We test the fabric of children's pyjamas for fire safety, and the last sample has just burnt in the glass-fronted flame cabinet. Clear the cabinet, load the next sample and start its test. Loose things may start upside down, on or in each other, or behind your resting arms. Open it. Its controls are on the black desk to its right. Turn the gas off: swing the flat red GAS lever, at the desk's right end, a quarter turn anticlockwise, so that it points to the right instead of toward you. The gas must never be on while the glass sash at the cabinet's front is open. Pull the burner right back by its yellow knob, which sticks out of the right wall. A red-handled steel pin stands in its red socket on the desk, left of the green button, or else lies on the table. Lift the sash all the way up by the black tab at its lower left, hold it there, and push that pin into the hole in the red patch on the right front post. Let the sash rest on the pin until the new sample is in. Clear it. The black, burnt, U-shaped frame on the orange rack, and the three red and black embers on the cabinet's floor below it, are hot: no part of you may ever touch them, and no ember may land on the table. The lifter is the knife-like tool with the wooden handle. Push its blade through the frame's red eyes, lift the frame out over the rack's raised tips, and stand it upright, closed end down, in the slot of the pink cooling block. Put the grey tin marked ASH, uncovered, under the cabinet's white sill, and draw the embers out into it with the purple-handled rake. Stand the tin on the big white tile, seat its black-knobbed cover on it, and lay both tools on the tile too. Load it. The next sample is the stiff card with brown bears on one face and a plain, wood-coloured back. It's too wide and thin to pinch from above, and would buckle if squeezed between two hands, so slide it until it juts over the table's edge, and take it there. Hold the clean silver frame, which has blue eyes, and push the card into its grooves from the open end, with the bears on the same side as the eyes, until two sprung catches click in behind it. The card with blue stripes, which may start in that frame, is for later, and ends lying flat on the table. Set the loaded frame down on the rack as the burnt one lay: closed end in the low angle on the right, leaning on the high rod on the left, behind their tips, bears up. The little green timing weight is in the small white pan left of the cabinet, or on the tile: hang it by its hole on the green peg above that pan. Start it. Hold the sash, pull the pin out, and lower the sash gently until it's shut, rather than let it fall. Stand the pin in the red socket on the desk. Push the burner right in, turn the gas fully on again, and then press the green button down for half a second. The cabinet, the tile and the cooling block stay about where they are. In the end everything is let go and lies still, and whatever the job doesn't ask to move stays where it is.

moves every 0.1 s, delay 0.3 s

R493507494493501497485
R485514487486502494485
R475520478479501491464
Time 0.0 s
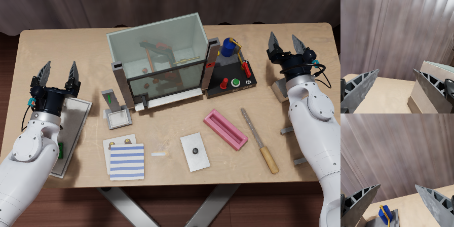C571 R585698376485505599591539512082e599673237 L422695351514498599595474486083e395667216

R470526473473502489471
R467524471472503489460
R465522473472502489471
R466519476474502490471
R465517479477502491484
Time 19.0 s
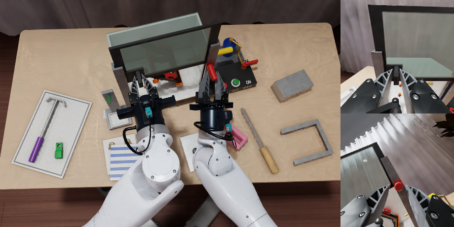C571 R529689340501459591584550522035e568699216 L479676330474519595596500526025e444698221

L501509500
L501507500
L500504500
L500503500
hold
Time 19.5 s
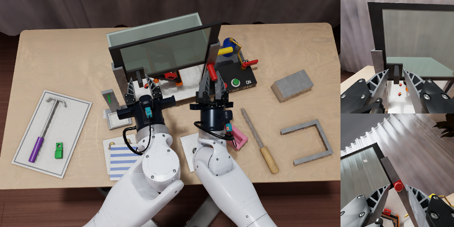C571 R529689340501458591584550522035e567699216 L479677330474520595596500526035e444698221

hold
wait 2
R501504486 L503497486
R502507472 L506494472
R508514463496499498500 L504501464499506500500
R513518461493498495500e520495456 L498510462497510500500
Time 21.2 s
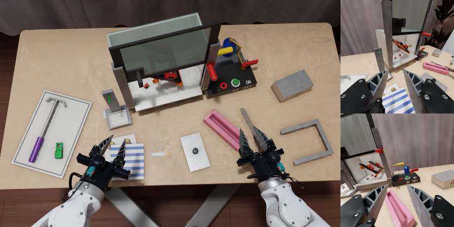C571 R559717305471517594595520525043e611666189 L463705295532538587594499465035e390659186

R518522477487493489500 L500500500e499495505
R516522478487493490500e501487492
R515520479489495492500
R518514485492498494500
R510507492495499497500
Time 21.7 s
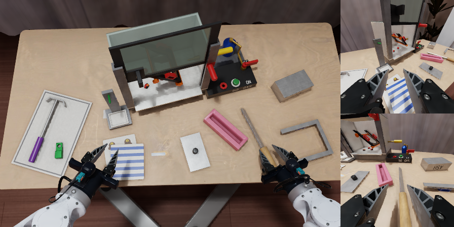C571 R573729293467550580593503537043e622640197 L459711292539542582591500458035e385645190

R504501498e497505490
Re498506492
R500498501
R499499501
hold
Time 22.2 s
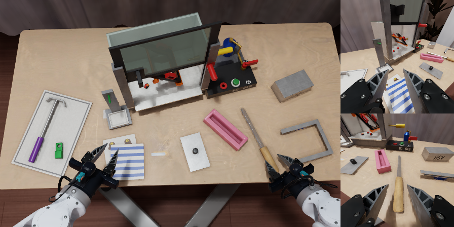C571 R578735288468560573592500540043e622640191 L459711292539542582590500457035e385645190

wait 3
R499507507501501500500
R498515513501502500500
R497518516
R497515518501499499500e495527503
R498510521e490537485
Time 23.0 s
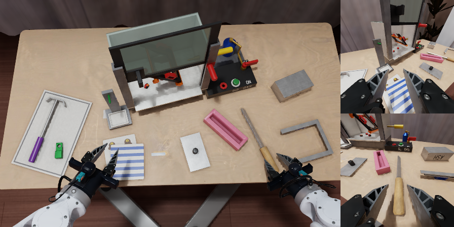C571 R578737289469559575593501538043e622642193 L459711292539542582590500457035e385645190

R497510518502502501500
R499506509501501501460
R500500505501501501460
R500500501500501500472
R500501500500500500477
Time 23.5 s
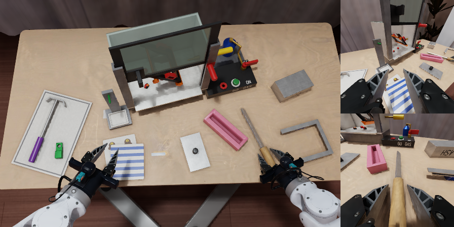C571 R576745295470559574592500538035e620651197 L459711292539542582590500457035e385645190

R500501500500500500477
R500500500500500500477
hold
hold
hold
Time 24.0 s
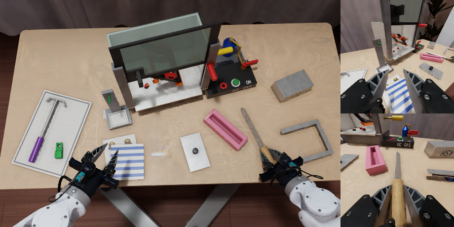C571 R576745296470559575593500537024e620651198 L459711292539542582590500457035e385645190

hold
R500486500
R499471500
R481463501500499499490
R463466498499499499490
R446468497500500500490
R439471497
R438470502501503502490e487567456
R435463512504506506490
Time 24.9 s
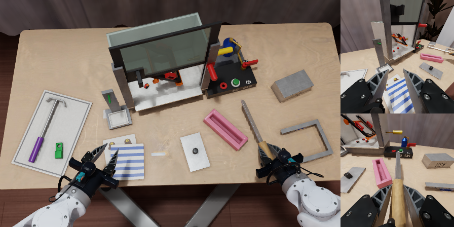C571 R568730296473559576594499534024e622638207 L459711292539542582590500457035e385645190

R433462513505504505490
R432468509504503504490
R430473509503503505490
R430476508503503505490
R445483511503502504490
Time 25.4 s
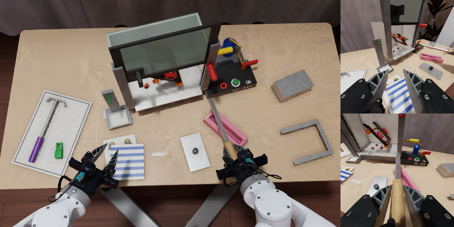C571 R539718295478560577595497530024e614664198 L459711292539542582590500457035e385645190

R460491514501501504490
R479496520
R487496524
R495497516
R498497506e501499507
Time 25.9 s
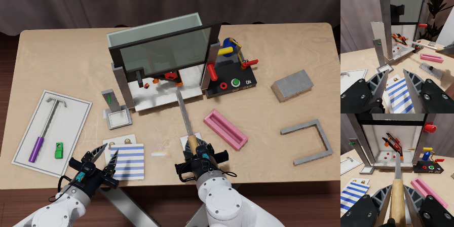C571 R514712298480558579597499526024e592690203 L459711292539542582590500457035e385645190

R499498501e503498504
hold
hold
hold
R499499504501499500490
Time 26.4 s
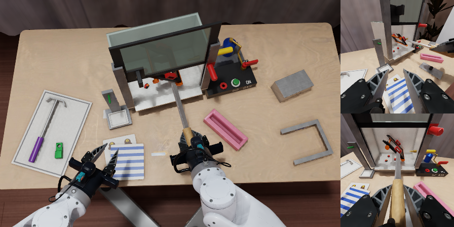C571 R512711303479558579597500525024e588692208 L459711292539542582590500457035e385645190

R498499508
R498499509
R497499509
R497499508
R497499508
R497499508e501498510
